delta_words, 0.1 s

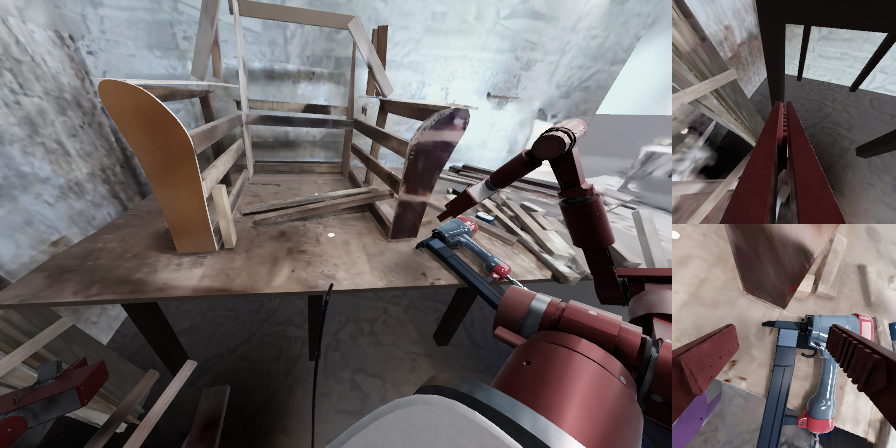R 385 312 604, -13 82 56, 83 -21 51, 73. L -580 596 258, -39 50 78, 89 -1 45, 0. Base. Head -36 33. Camera 508, 3 53 85, 100 -6 0

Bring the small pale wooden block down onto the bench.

R left 38 up 28 near 12 tipaway 1 ccw 5 tipleft 3 close 2 L right 13 up 39 away 14 tipaway 2 cw 1 tipleft 1 E500500
